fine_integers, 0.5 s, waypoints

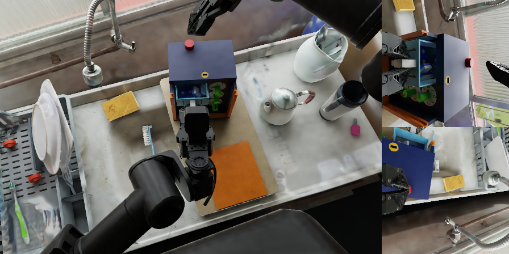R 613 -130 284, 5 49 -87, 100 -10 0, 0. L 450 -84 181, 84 -20 -51, -24 -97 0, 14. Camera 151 12 874, 33 -10 -94, -29 -96 0
61317,-13017,28420,-20287,-18421,-5366,0,45041,-8415,18095,26121,-3171,14924,1402

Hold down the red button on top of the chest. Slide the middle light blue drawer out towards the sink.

61316,-13017,28420,-20290,-18423,-5371,0,48636,-9143,18085,26148,-3119,14916,0
